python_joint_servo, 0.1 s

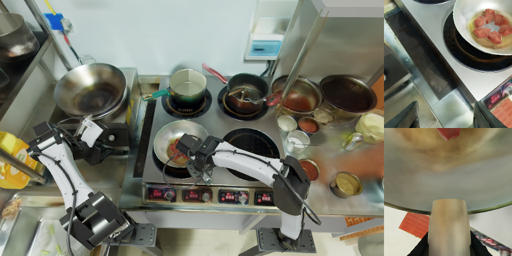R joints 58 110 91 -61 6 27, 231 37 269, 19 10 -98, 50 -86 1, 27. L joints 43 75 76 -81 44 74, 247 370 407, 57 -42 -71, -58 -81 1, 48. Camera -131 45 1083, 57 3 -82, 4 -100 -1
right.servo_j([1.017, 1.923, 1.596, -1.056, 0.111, 0.475])
right.gripper.move(0.027)
left.servo_j([0.755, 1.305, 1.322, -1.408, 0.768, 1.298])
left.gripper.move(0.048)

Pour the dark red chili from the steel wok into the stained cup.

right.servo_j([1.018, 1.891, 1.600, -1.026, 0.145, 0.478])
right.gripper.move(0.000)
left.gripper.move(0.047)
